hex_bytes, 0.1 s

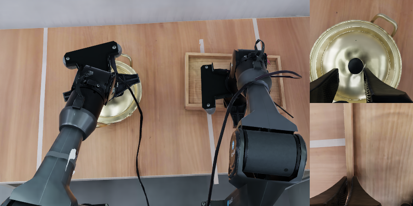R 194 864 308, 3 100 -5, 3 5 100, 8. L -118 781 322, -5 94 35, 96 -4 26, 36. Camera 904, 0 94 34, 100 0 0

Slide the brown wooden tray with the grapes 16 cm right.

7538108067F08077FEFFF7DD7E77EA8127F87919DD
